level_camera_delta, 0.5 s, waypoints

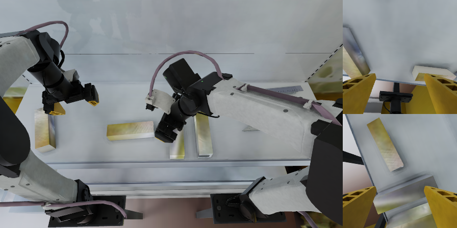R -11 523 276, -43 89 13, 35 3 94, 93. L -301 511 321, 7 100 -1, 96 -6 29, 93. Camera 620, 1 87 50, 100 -1 0

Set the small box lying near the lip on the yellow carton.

R399508500503458505501 L373517502477493497501
